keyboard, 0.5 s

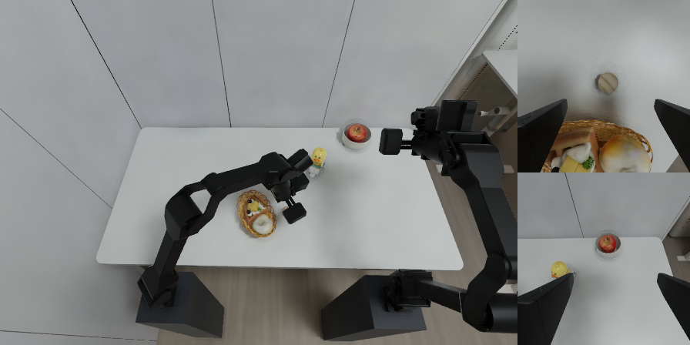R 378 567 479, 0 64 77, 100 3 -2, 82. L 68 813 416, 16 98 9, 45 1 -89, 86. Camera 908, -2 83 55, 100 2 0

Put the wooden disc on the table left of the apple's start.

L> d4 f11 w4 e3 x1
